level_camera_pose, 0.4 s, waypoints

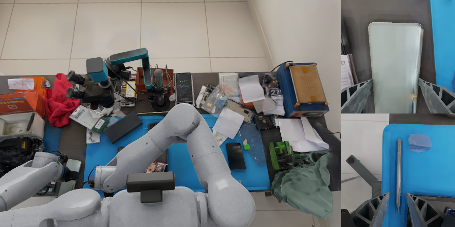R -252 1125 113, -21 98 -2, -4 1 100, 23. L -444 1180 158, 0 100 0, 99 0 -13, 64. Camera 1192, 0 93 37, 100 0 0
R437781278479598498496501600023 L389795289500600500599500487064

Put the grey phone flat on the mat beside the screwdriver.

R468778289479598501504500600046 L389789289500600500599500487023
